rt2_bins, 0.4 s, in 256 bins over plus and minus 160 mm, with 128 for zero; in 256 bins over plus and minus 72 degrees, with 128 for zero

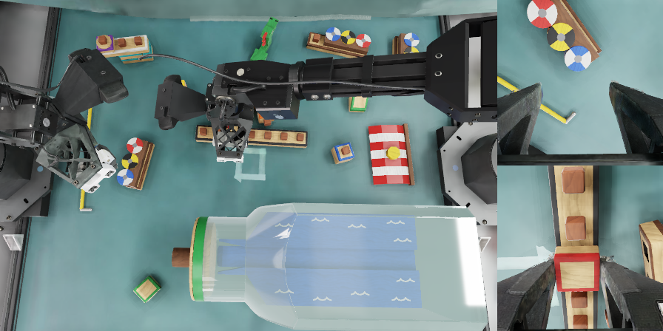R 75 26 33, 0 -1 -100, 100 -6 0, 30. L 0 237 141, 0 -17 -99, -73 -67 11, 49. Camera -126 4 667, 21 -1 -98, 1 -100 1

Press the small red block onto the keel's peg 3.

0 129 128 128 128 128 128 83 128 128 128 128 128 128 62
